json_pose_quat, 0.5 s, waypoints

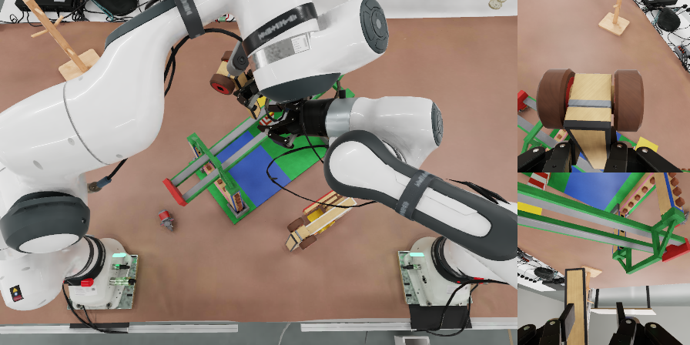R 284 0 408, 34 74 -57, -93 36 -8, 50. L 331 54 462, 34 50 -79, 91 -38 15, 32. Camera -87 15 1036, 35 1 -94, -1 -100 -1
{"right": {"position": [0.284, 0.000, 0.408], "rotation": [0.401, -0.516, 0.722, 0.228], "gripper": 0.050}, "left": {"position": [0.331, 0.054, 0.462], "rotation": [0.112, -0.774, -0.546, -0.301], "gripper": 0.032}}

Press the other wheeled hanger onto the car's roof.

{"right": {"position": [0.307, -0.008, 0.404], "rotation": [0.406, -0.505, 0.735, 0.200], "gripper": 0.051}, "left": {"position": [0.325, 0.048, 0.455], "rotation": [0.125, -0.779, -0.542, -0.289], "gripper": 0.000}}
